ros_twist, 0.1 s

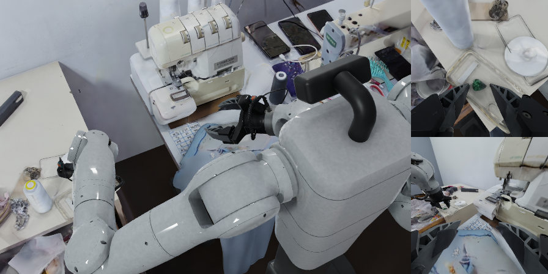R 361 54 121, 69 61 -40, 66 -75 0, 78. L 394 433 -54, 17 22 -96, 79 -61 0, 42. Camera -357 428 1178, 52 -25 -81, -43 -90 0

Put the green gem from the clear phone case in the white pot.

right_twist: {linear: {x: 0.000, y: 0.000, z: 0.000}, angular: {x: 0.00, y: 0.00, z: 0.00}}
right_gripper: {position: 0.079}
left_twist: {linear: {x: 0.000, y: 0.000, z: 0.000}, angular: {x: 0.00, y: 0.00, z: 0.00}}
left_gripper: {position: 0.038}
